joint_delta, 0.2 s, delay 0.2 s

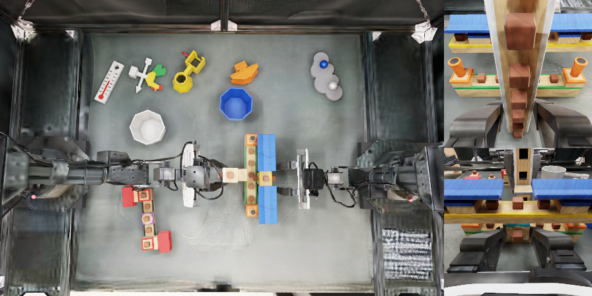R joints 3 15 73 2 -71 0, -10 -117 59, -1 95 -31, 100 1 0, 31. L joints -1 12 45 -4 -27 3, -1 -1 78, 0 -86 -50, -100 0 0, 31. Camera -8 10 864, 10 -1 -100, 1 -100 1

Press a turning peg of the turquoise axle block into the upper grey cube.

R488491485495497494487 L500500500500500500487
